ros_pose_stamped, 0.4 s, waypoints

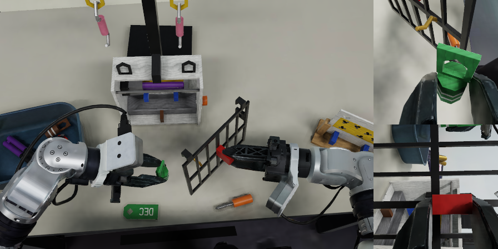R 249 -81 159, 21 97 -10, 11 8 99, 24. L 226 39 161, -3 -85 -53, -100 3 1, 21. Camera 64 3 709, 41 -2 -91, -6 -100 0
right_pose: {position: {x: 0.2491, y: -0.0810, z: 0.1589}, orientation: {x: 0.111, y: 0.734, z: 0.668, w: 0.043}}
right_gripper: {position: 0.0238}
left_pose: {position: {x: 0.2256, y: 0.0387, z: 0.1606}, orientation: {x: 0.611, y: -0.625, z: 0.336, w: 0.351}}
left_gripper: {position: 0.0205}

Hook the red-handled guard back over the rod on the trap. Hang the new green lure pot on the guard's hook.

right_pose: {position: {x: 0.2400, y: -0.0566, z: 0.1678}, orientation: {x: -0.005, y: 0.723, z: 0.690, w: -0.036}}
right_gripper: {position: 0.0000}
left_pose: {position: {x: 0.2255, y: 0.0388, z: 0.1605}, orientation: {x: 0.612, y: -0.625, z: 0.335, w: 0.351}}
left_gripper: {position: 0.0000}
